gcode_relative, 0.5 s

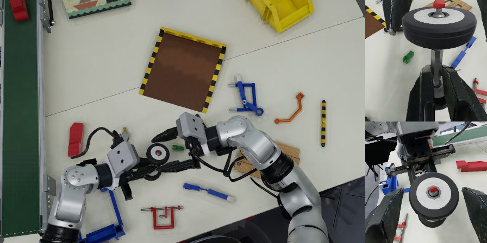R 299 11 138, 11 97 -22, 97 -16 -21, 62. L 292 32 96, 2 -88 -48, -99 -9 12, 10. Camera 78 37 947, 32 -11 -94, -33 -94 0

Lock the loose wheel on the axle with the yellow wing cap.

T1 G91 G1 X-1.5 Y-7.5 Z2.3 A0.0 B0.0 C0.0 S64.0
T2 G91 G1 X0.1 Y0.1 Z0.8 A0.0 B-0.1 C0.0 S0.0
